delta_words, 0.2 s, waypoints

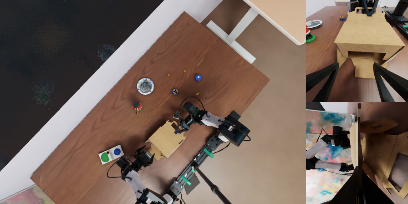R 140 1254 -22, -72 28 -64, 20 96 20, 3. L -37 1277 -144, 58 50 64, 74 0 -68, 75. Camera 1345, -1 99 13, 100 1 0

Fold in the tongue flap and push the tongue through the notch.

R right 0 tipaway 0 close 3 L right 17 down 7 near 28 tipnear 3 tipright 1 close 1
